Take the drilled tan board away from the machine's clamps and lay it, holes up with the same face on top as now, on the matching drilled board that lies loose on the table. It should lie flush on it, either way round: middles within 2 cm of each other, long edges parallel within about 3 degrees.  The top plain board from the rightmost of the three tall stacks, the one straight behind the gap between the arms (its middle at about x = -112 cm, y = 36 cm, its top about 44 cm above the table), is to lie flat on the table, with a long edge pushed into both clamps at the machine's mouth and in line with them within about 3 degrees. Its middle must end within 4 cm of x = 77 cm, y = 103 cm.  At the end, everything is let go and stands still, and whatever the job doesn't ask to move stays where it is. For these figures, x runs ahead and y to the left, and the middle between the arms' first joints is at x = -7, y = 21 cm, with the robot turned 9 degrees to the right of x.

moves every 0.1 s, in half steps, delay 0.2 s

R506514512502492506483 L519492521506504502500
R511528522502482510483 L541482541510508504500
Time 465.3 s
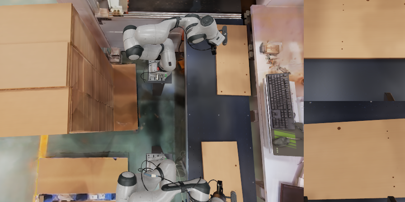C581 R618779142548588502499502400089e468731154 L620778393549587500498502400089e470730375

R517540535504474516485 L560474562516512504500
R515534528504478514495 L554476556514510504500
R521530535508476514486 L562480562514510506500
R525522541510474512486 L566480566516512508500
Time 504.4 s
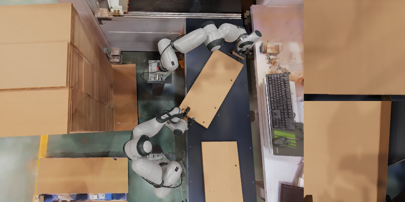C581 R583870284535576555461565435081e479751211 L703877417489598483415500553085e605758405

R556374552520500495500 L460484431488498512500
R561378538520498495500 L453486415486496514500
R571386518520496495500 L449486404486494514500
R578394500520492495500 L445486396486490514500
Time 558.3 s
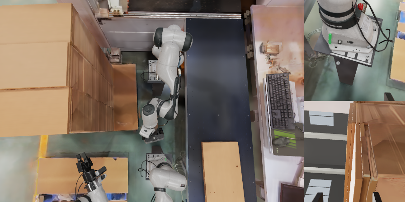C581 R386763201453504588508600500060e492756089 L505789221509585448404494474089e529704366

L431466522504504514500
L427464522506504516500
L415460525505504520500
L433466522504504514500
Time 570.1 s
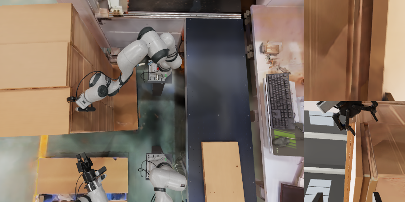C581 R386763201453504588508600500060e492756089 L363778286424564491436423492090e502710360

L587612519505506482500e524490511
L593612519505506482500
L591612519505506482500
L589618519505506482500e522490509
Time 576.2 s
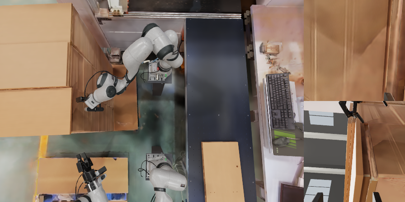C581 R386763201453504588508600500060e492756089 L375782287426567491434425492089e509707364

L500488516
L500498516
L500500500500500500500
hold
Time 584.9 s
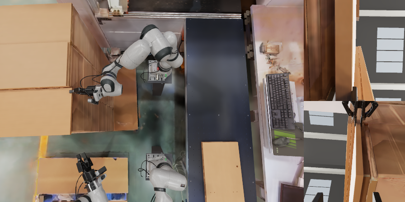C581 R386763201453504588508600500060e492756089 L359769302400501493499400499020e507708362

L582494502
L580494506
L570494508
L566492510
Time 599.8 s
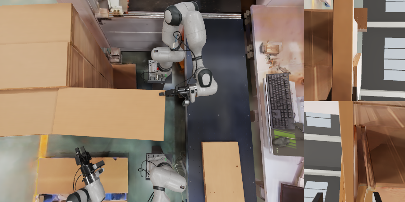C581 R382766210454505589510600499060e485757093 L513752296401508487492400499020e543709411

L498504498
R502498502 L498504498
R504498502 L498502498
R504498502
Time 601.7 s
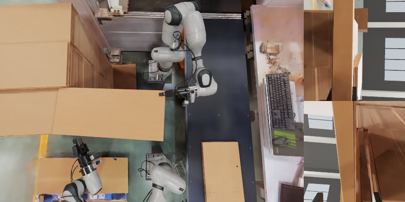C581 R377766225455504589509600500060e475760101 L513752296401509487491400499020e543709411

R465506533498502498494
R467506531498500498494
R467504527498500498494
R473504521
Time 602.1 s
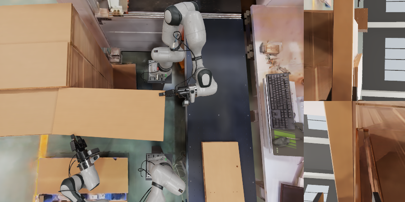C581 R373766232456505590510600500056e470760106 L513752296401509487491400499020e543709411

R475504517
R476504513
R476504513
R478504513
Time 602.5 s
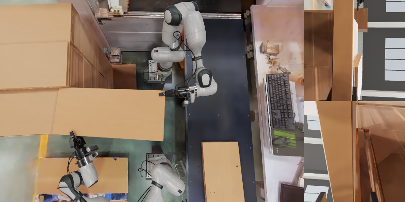C581 R371766236456505590510600500054e467761110 L513752296401509487491400499020e543709411

R478504515
R478504515
R480504509
R484504504
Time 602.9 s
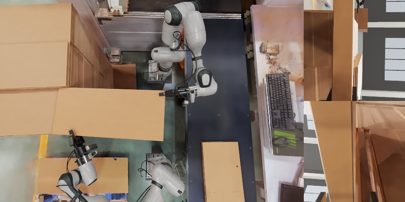C581 R369766238456505590509600499054e465761112 L513752296401509487491400499020e543709411

R486504500
R486504496
R486504496
R486504496
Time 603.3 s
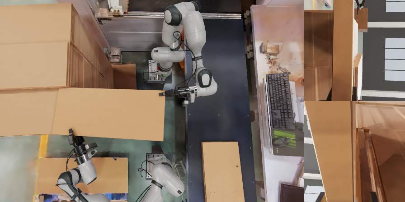C581 R369766240456505590509600499054e464761113 L513752296401509487491400499020e543709411

R490504498
R496502500
hold
R504498502
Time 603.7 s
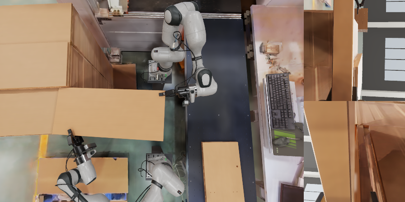C581 R367767239455505589510600499054e464761113 L513752296401509487491400499020e543709411

R506498500
R504498498
hold
hold
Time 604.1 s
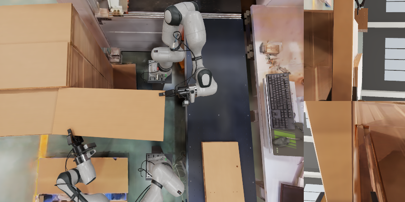C581 R367767239456505589510599499054e464760114 L513752296401509487491400499020e543709411

hold
R502502500500500500460
R502502500500500500460
R502502500500500500460
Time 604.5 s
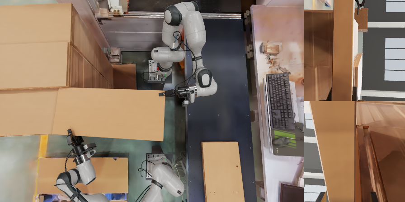C581 R367767239456506590510599499052e464760114 L513752296401509487491400499020e543709411

R502500500500500500460
R502500500500500500468
R502500500500500500477
R502502500500500500480
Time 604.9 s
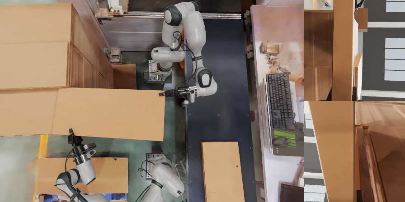C581 R367767239456506589510599499023e464760114 L513752296401509487491400499020e543709411

R502502500500500500480
R502502500500500500480
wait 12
R520490495500498502490 L514498508498498502490
R538478491500496504490 L528494517498496504490
R563464484500492506490 L545490527498492506490
R581448478500490510490 L559488536498488508490
R593432473502490512490 L567484540498484510490
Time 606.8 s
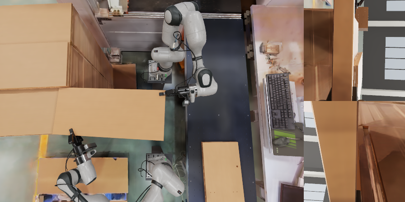C581 R367767239455506589511599498020e465759113 L513752297401509488491400499020e543709411

R597416471504490514490 L567480544496482510490
R595402471506488516490 L565480546498482512490
R593390473505488518490 L561478548498482514490
R565396478508490516490 L541482537500486514490
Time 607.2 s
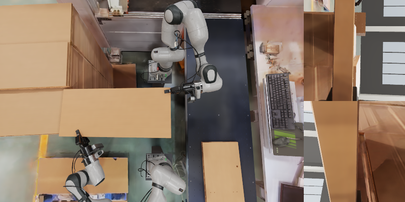C581 R380766237451510586511599495020e474758102 L523751301402507483493400499020e542710414

R565388480509490518490e554522448 L539480539500486514490
R567378480509490520490e554526450 L539478541500486516490
R577368480511488520490 L545476547499486518490
R587362483511488522490 L550472554501484520490
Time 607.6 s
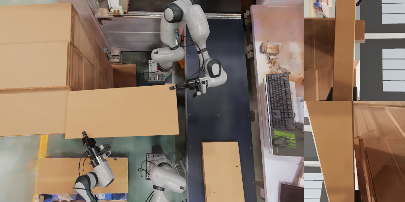C581 R391763235447511584509599493020e484756095 L531750306403506478493400501020e541712419

R565374482511490520490 L535474539501486518490
R567374482511490518490 L537474541501486518490
R571376482511490518490 L537472541499486518490
R582372488511490518490 L547470549499486518490
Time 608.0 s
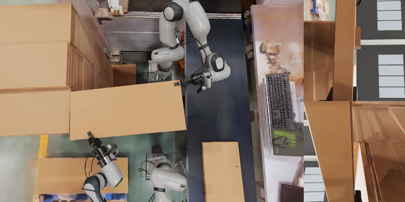C581 R402757235442510581506599492020e491756090 L538749313404504473496400501020e539714422

R592370493511490518490 L552468558499486518490
R596372495511488518490 L554466560500484516490
R598376501512488516490 L556466566500484516490
R598380505510490516490 L556466568500486514490
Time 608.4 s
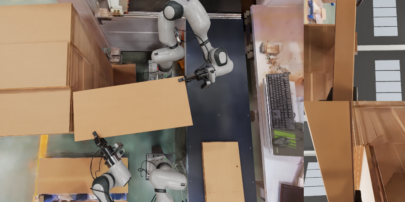C581 R413752235438509578504600492020e499755086 L545748320405501469498400502020e537716426

R594384509510490516490 L554468566500486514490e477516525
R592390515510490514490 L554468568500486514490
R589394519512490514490 L554468570500488512490
R585398523512492514490e512498498 L552470570500488512490
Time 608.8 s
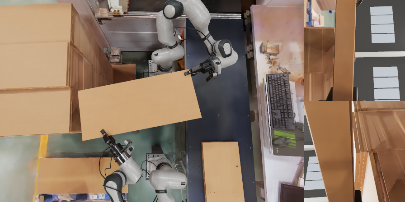C581 R426747239435509575503600491020e505752085 L554745330407500464499400503020e535718429

R583404527510492514490 L552470572500488512490
R581406530510492512490 L552472574500490510490
R579406536510492512490 L552470576498490510490
R577408542510492512490 L552472578500490510490
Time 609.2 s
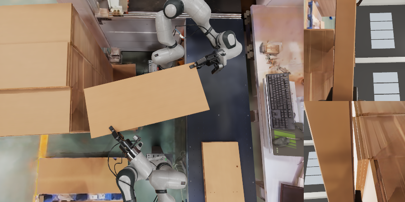C581 R439745244432509572504599491020e508749086 L563744341409500459499400503020e534719431

R575410544510492512490 L552472580500492510490
R573412546510492512490 L552472578500492510490
R573414546510492512490 L554474576498492510490
R575416546510490512490 L556476574498492508490
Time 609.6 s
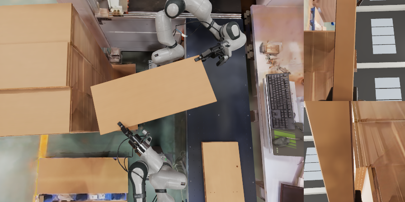C581 R452746251429511570506599491020e507743089 L571743353410501456498400503020e534721433

R571418544510490512490 L556476572498492508490
R573420542510490512490 L558478570498492508490
R575422540510490512490 L558480570498492508490
R575422538510490512490 L558482568498494508490
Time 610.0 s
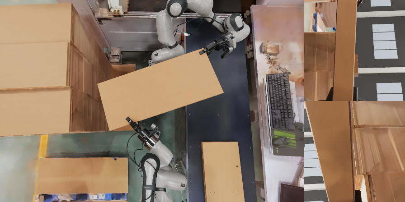C581 R464748258427512568507599491020e505735096 L579742365412502452497400502020e537722435

R577424534510488514490 L558486566498492508490
R579426532510488514490 L558488566498492508490
R579426532510488514490 L558490566498492508490
R579426528510486514490 L558492562496492508490
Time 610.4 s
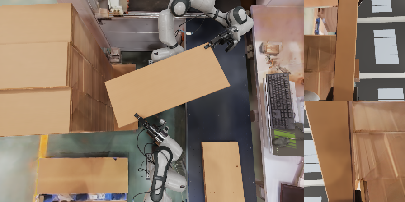C581 R477751264425512565509599491020e504726105 L588743375414503448496400502021e541725437

R579426524510486514490 L558494560496492506490
R581426522510484514490 L558494558496492506490
R556420516510486514490 L541488543496494506490
R558422512510486514490 L541492539496494506490
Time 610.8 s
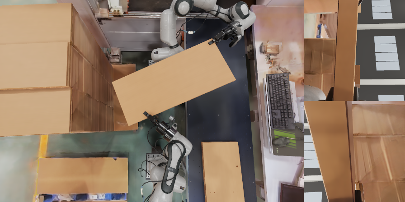C581 R491755267423512563509599492020e506718115 L596746383417503444496400501021e546729439

R562424506510484514490 L543494537496494506490e527548531
R574428502510482512490 L549498540496492506490e531550531
R558422500510484512490 L539494531496494506490
R562426498508484512490 L541500529496492506490
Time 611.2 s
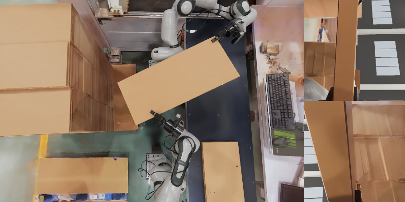C581 R501758269421511560508599493020e510711124 L602749389419503441496400500021e551733442

R566430494508484514490 L541502529494492506490
R578434488508482514490 L547506529496490506490
R564430488510484512490 L539498521496492506490
R568436486510484512490 L539502521496492506490
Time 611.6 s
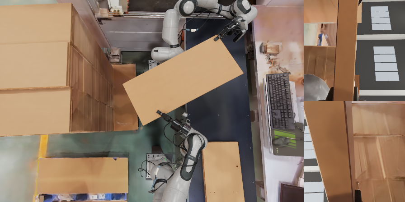C581 R512760270419510557508599493020e516707133 L608753393421502438497400500021e554738444

R573438484508482512490 L541504519496492504490
R583440481508480512490 L545508519496490504490
R567434482508482512490 L538500515496492504490
R571438480508482512490 L538502515496490504490
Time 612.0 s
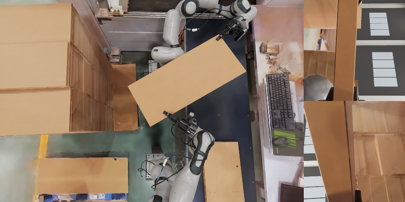C581 R522764269416509554507600493020e522704142 L614757396424501435498400500021e558742446

R573440478508482512490 L538506513496490504490
R583444475508480512490 L542508513496488504490
R569438476508482512490 L536502509496490504490
R573442474508482510490 L536504507496490502490
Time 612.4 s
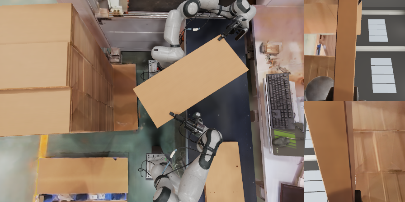C581 R532767268414508551506600493020e529702150 L618761399426500432500400500021e561746447

R577444472508482510490 L538506507496490502490
R585448469508480510490 L542510505494488502490e516540512
R571442472508482510490 L534502503496490502490e512534510
R575444470508482510490 L534506503496490502490
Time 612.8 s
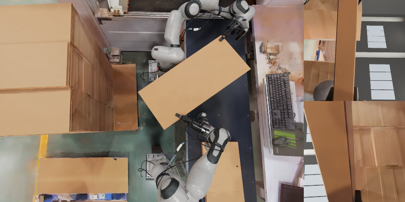C581 R544771265412507546505600494020e538703160 L623767401430499429501400500021e563750448

R577446470506482510490 L536508503494490502490
R587450467506480510490 L538512503494488502490
R571444470506482510490 L532504501494490500490
R575450468506482510490 L532506499496490500490
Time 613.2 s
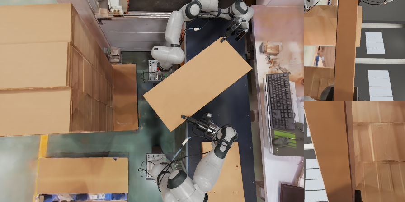C581 R554776263410506542504600494020e546705168 L628773402433498426502400501021e566755449

R577454468506482508490 L534508499496490500490
R585456465506480508490 L536512499494488498490
R571450468506482508490 L530504497494490498490
R573454468506482508490 L530510497494490498490
